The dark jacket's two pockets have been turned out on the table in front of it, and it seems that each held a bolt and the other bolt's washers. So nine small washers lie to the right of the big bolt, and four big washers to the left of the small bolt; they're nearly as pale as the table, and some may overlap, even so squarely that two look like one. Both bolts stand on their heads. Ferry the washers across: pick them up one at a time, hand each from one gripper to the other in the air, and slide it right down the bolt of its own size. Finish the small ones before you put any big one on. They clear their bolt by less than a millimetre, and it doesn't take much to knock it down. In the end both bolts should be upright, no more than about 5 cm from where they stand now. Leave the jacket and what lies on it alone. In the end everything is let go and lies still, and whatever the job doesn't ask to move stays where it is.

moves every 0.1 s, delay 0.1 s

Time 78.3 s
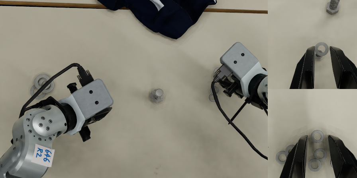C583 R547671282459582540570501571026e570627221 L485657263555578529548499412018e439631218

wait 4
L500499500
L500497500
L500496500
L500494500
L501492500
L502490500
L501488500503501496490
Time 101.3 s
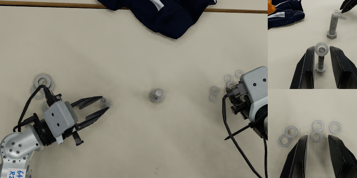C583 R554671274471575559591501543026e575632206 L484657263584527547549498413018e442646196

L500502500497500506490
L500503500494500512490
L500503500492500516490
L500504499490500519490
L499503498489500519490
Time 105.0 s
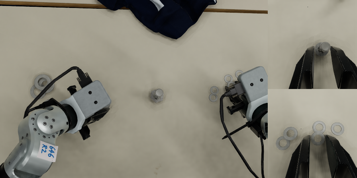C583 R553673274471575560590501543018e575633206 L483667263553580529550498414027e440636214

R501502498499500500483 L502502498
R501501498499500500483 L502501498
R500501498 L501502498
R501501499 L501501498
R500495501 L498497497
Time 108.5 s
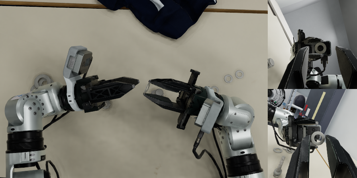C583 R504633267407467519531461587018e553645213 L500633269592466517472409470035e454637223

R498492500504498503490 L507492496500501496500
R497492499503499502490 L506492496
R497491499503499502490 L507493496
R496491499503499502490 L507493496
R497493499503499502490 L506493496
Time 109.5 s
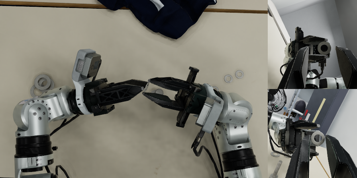C583 R504631267408464516531459586018e551645215 L504632268592464517470409470035e456640222

L502495497
L502495497
L502496498
L502498498
hold
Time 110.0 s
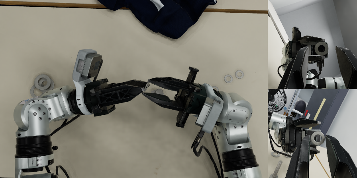C583 R504631267408463516531459586018e551645215 L504631268591463516469410470035e456640222

hold
hold
hold
L500500500500500500464
L500500500500500500464
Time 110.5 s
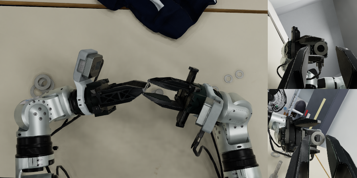C583 R504631267408463516531459586018e551645215 L504631267591462516468410470021e456640222

L500500500500500500479
L500500500500500500482
L500500500500500500482
L500500500500500500482
R501500500500500500514
R502500499500500500508
R508500497497501497505 L496498502503499502490
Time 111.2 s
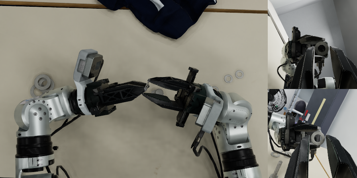C583 R504631267408463516531459586027e553645214 L504631267591463516469410470018e456640221

R515499494495503494500 L491496503506498505490
R526501493490505490500 L483497504511496509490
R531502493488506488500 L477499503515494513490
R535505497486507487500 L475503500517494514490
R538505502486508488500 L474506498517494515490
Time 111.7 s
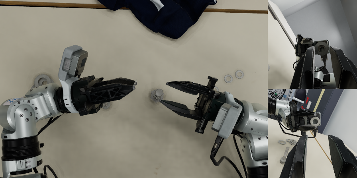C583 R514633265405483526530466589026e563642208 L497630268595472516482413455018e451638220

R537509505486508488500 L476510495516494514490
R538512507486508488500 L476511495517494514490
R538515509486509487500 L477513494517494514490
R538517509485509487500 L477514494518493515490
R537520510485510487500 L478516494518493515490
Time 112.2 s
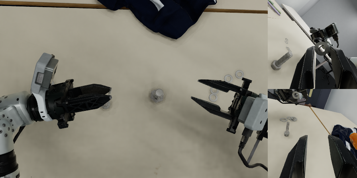C583 R529640268407511536533477591026e573635205 L487635264598489519504423436018e443638214

R537521511485510487500 L478516495518493514490
R536522512486510486500 L479517496518493514490
R535524513486509485500 L480519496518492515490
R532527511485509485500 L482521496519492515490
R532528511485510485500 L483521497520492515490
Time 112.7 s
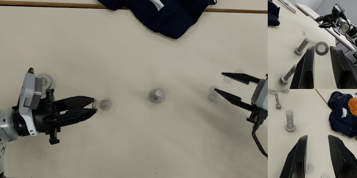C583 R541650274417539541540488591026e577629208 L480643260597503526523443421018e438641204

R529529509485509486500 L485522499519493515490
R525527508487508487500 L489520500516494514490
R522522506490507489500 L492517501513495511490
R518519504491507490500 L494515502511494510490
R514516503492507491500 L495514503510494510490
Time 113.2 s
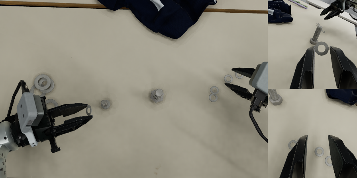C583 R549661277431560539546495589026e576627213 L477651258593513534537466414018e438643197

R511513504493506492500 L496513503510495509490
R510510503494505494500 L496511503508496508490
R508506502496504496500 L495508502505497506490
R508506501495505494500 L496508501506496508490
R506506502493506492500 L497509501509495510490
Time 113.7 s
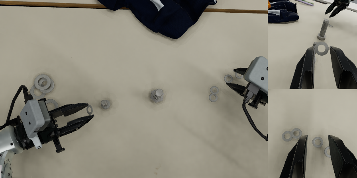C583 R551666277439570537551498586026e575626215 L477654259590518540543478412018e439645194

R505506503491506491500 L497510501511495511490
R506505502491506491500 L497508502511495511490
R505505500491506491500 L497506502511495510490
R505503500494505494500 L497504502507496507490
R505501500497503497500 L496503501504498505490
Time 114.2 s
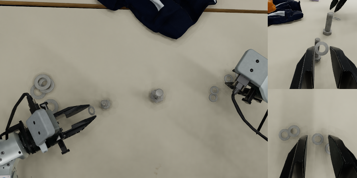C583 R551668278451582531556502583026e573624219 L478656259586522546548496412018e440646191

R505499501 L496503501501498503490
R504497502 L496504500
R504497503 L495504500
R504497503 L495504500
R504497502 L496502501
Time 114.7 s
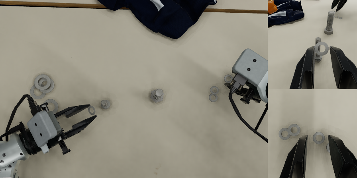C583 R552669278452583530556502583026e573624219 L478657259585524547549497413018e440646190

R503497502 L497501501
R502498501 L498501500
R502499500
hold
hold
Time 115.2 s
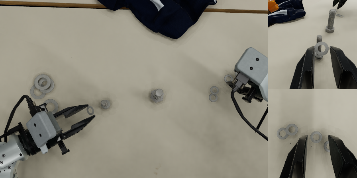C583 R552668278452582531557502582026e573624219 L477657259584524548550498413018e440646190

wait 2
R499501500 L502500502
R499502500 L505500504
R500502499 L506500504
R500503499 L507501504
R499504499 L508502504
R499503500 L508502504
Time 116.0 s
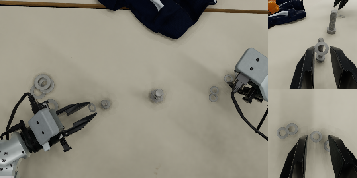C583 R552668278452582531557501582026e573624219 L479657261584524548550499413018e441646192

R499504499 L508502503
R499505499 L509502503
R499505499 L508501503
R499504499 L508501503
R500505499 L508500503
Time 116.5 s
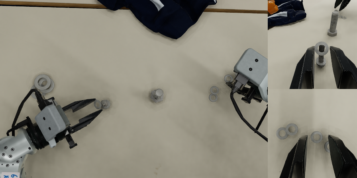C583 R552669278452582532557501582026e573624219 L481657262584525548550499413018e442647193

R499505499 L508501503
R499505499 L507501502
R499504499 L506501502
R499504499 L505501502
R499503500 L504501501
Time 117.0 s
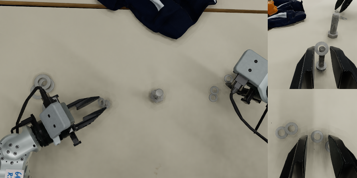C583 R552670278452582532557501582026e573625219 L483657263584525548550499413018e443647194

R500503500 L503501500
R500503499 L503501500
R499502499 L503501500
R499502499 L503501500
hold
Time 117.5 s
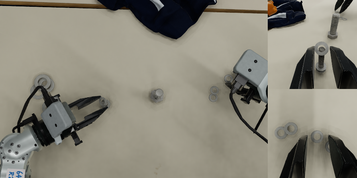C583 R552671278452582532557502582026e573625219 L484657263584524548550499413018e443647195

hold
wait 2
L500501500498500503490
L500502500497501506490
L500502500494501512490
L500503500492500517490
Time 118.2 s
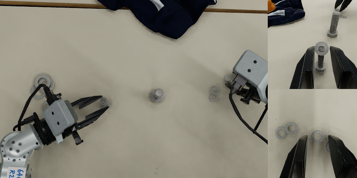C583 R552671278452582531557502582026e573625219 L484658264583531546549498413018e442646197

L499503499490500519490
L500503497490500519490
L498503497489499519490
L498504497489499520490
L497504498489499520490
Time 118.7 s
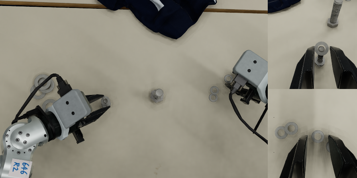C583 R552671278452582531557502582026e573625219 L485657264570561537549498413018e438639207

L496505498489499520490
L495505498491499517490
L494505498492499515490
L494505499495498509490
L495502500497498504490
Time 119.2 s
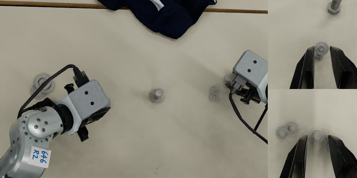C583 R552671278452582531557502582026e573625219 L484659263555578529549498413018e439633216

L495502501
L497500502
L497499503
L497499503
L497499503
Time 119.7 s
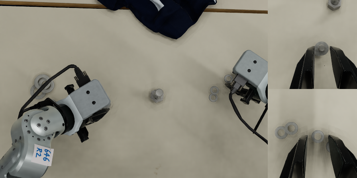C583 R552671278452582531557502582026e573625219 L484659263555579528550497413018e439633216

L498498503
L499498502
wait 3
R500501500 L500502500
R500503500 L500504500
R500505500 L500509500
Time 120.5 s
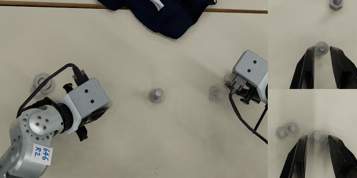C583 R552671278452582531557502582026e572625219 L483659263555578529550498413018e439633216

R501506500 L500512500
R501505500 L501515499
R501503500 L501515499
L501514499
L501512499
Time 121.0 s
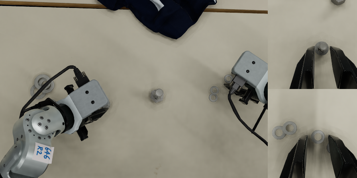C583 R552673278452582532557501582026e572626219 L483665263555579529550497413018e439635214

L502510499
L502508498
R500502500500500500474 L502506498500500500514
R500501500500500500474 L502504498500500500508
R499501499499500500483 L502503498500500500505
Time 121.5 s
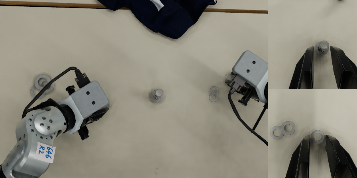C583 R552673278452582532557501582018e572626219 L483667263554579530551498414026e439636213

R499501499499500500483 L502502498
R499501499499500500483 L502502498
L502501498
L501501498
R498495500 L498496497
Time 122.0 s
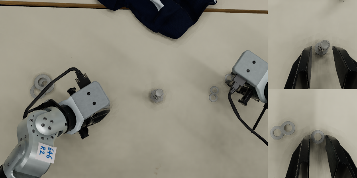C583 R552673278453582532557501582018e572626219 L483667263554579530550498414026e439636213

R497489502 L494491496
R496479501503498503490 L492486496497500497500
R497469503508497505490 L493484496494500493500
R494461502513496510490 L495481497491499487500
R488460500515494513490 L494479499489498483500
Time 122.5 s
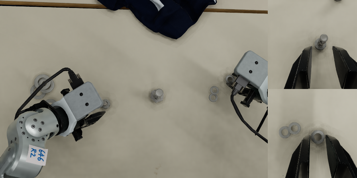C583 R551667277449579532555502583018e574625217 L481662262558577527550492414026e437634213

R483459499516493515490 L496477500488499480510
R481458499518493515490 L497476501487499479510
R479458499519493515490 L500476503487498479505
R479460497518493514490 L501476504487498479500
R477460497518493514490 L503477504487498479500
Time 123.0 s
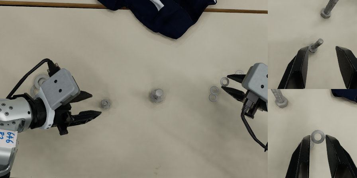C583 R543655273430559539547497588018e578626209 L479653263578560517546463419035e437632215

R475462496518493515490 L506478504486499478500
R473464496519493515490 L508478505486499478500
R473465496519494515490 L508479505486499479500
R473467495518494514490 L509479505487499479500
R473469494517494514490 L510480505487498479500
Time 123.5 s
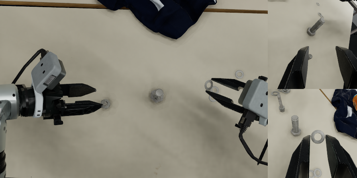C583 R532644270415534541539488591018e576631205 L482646265592537510532437430035e440631219

R471471494517493514490 L512480505486499478500
R471474494517493514490 L513480505486499478500
R471476495517494514490 L513481506486499478500e507495508
R469479495516494513490 L514482505487499478500e507497507
R468482496516493513490 L515483505487499479500
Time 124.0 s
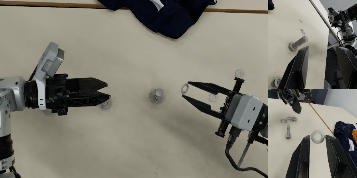C583 R518635267407506537535478591018e570638205 L488639268599508508511418444035e444631223

R467483498517493513490 L516483505487499479500
R472489501516494513490 L516483504487499479500
R476494502515494513490 L516483504488498478500
R484496503515494512490 L516484503488498478500
R489498502515494512490 L515486501488498480500
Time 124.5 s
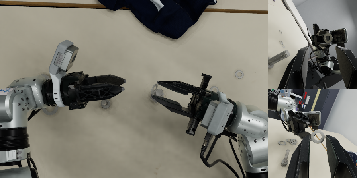C583 R505631267406476524531466589018e559644210 L497635269597477512483409462035e450633225

R495499501511496508490 L509489500492499486500
R498498501509497507490 L508489499494500489500
R500495501508498506490 L509490498495500490500
R500494501508498507490 L510492496495500490500
R502495500505499504490 L507491496498500493500
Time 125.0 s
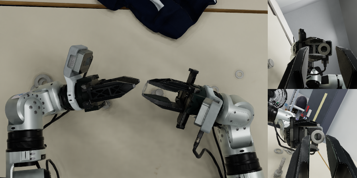C583 R504632267407467517530461587018e552645214 L501634269592466517472409470035e454637224

R502495500504500503490 L506491497500501496500
R501494500503500501490 L505491496
R501494501503500502490 L506493496
R500493500 L506492496501501497500
R501493500 L506493496
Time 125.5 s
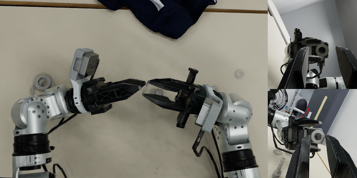C583 R504632267408465516530460586018e551645215 L503633268592464517470409470035e456639222

R500495500 L504493496
R500496500 L503493497
R500497500 L502493498
L502494497
L502494497
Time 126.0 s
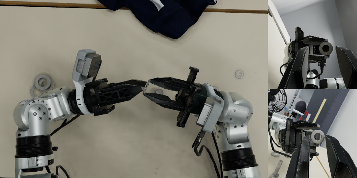C583 R504631267408463515531459586018e550645215 L504632268592464518470409470035e456640221

L502494497
L501496498
L501498499
hold
hold
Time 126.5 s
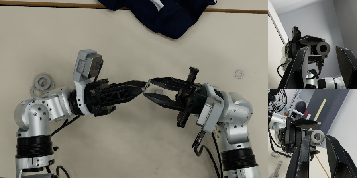C583 R504631267408463515531459586018e550645215 L504631267591462516468410470035e456640221

hold
hold
hold
L500500500500500500464
L500500500500500500464
L500500500500500501479
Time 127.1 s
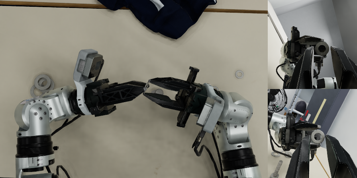C583 R504631267408463515531459586018e551645215 L504631267591461516467410470018e456640222

L500501501500500501482
L500501500500500501482
L500501500500500501482
R500501499500500499514
R501500499500500499508
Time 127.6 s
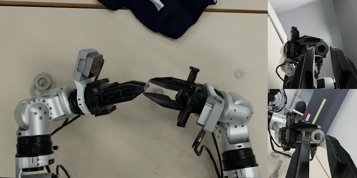C583 R504631267408463515531459586019e552645214 L504631267591462516468410470018e456639222

R508500496496502497505 L496500502503499503490
R515501494492504495500 L491497503506498505490
R525503493488507491500 L483497503511496509490
R531503495486508489500 L478496501515496511490
R537507499484510488500 L476500498517495513490
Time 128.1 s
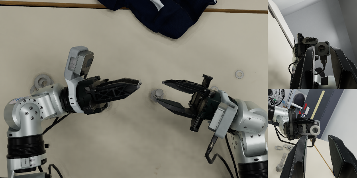C583 R514633265406479527533466588026e562643207 L497630268595472517482411457018e451638220

R540507504484511489500 L475505496517495513490
R540511506483512490500 L477508494517495513490
R540513508483512490500 L477509494517495513490
R541515510483513489500 L478510493517495513490
R541517512484512488500 L479512492517495513490
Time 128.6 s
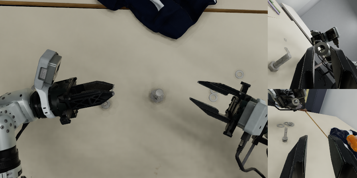C583 R528638268409503542540479589026e572637202 L488634266597488519502420439018e443638215

R541519513484513488500 L480514492518495513490
R541521513483513488500 L480515492518495513490
R540522514483514488500 L481515494519494513490
R539523514483514488500 L482516494519494513490
R537528514483513487500 L484518495519494513490
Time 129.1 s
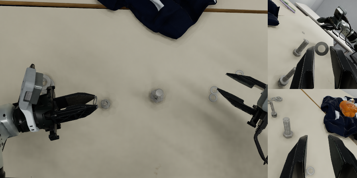C583 R543647273420531551551490585026e577631203 L480642261597503525522439424018e438640206

R537531513482513487500 L485520496519494514490
R535531512483513487500 L488520497518494514490
R531529509485512488500 L490519498516495512490
R526525506488510490500 L493515500513495510490
R521521505489509490500 L495513501511495509490
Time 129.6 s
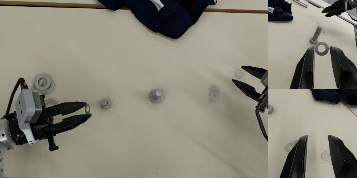C583 R553659278435556552561498579026e578627209 L476651259593515533536463415018e438642198

R518518504490509491500 L497511501510496509490
R515516502491509492500 L498510502510496508490
R514512502492508493500 L498509501508497507490
R511507502495505495500 L498507500505498504490
R509506502494506495500 L498506500506498506490
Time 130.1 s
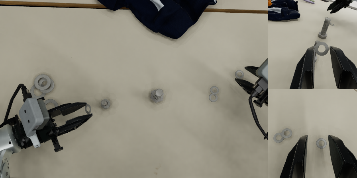C583 R556665280446569549568501574026e576626212 L476654260590520540543478413018e439644195

R509508501492508493500 L499506500508497507490
R508509502490509492500 L499508500510496509490
R506506501493506494500 L499505500508497507490
R507506500492507493500 L499504500508497507490
R507505500492507492500 L499504500508496507490
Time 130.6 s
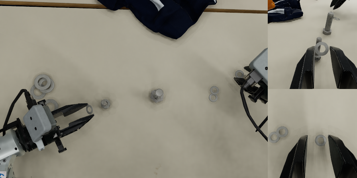C583 R557668280457579544573502568026e575625216 L477656259586524545548493412018e439645192

R506502501494506494500 L499504500506497505490
R507502500497504497500 L499502500503498503490
R507500500499503499500 L498502499
R505499502 L498502499
R505499502 L497503499
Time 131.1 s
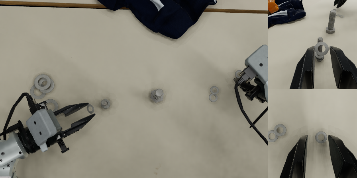C583 R557669279461582541575502566026e574624217 L477656260584525547549498413018e440645191

R506498502 L497503499
R505498502 L498502499
R503498502
R502498502
R501498501
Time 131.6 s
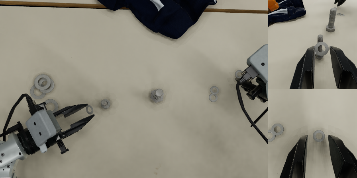C583 R558669280462582542576502565026e574624217 L477657259584526548550498413018e440645191

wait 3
R501501500 L502500501
L505500503
R500502500 L507500504
R500502500 L508501504
R500503500 L508501504
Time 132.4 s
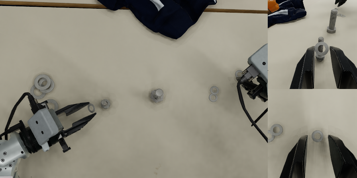C583 R558668280462582543577502564026e574624217 L478657260584526548550498414018e440646192

R499504500 L507501503
R499504500 L508501504
R498505500 L508501504
R499504500 L507500503
R498505500 L506501503
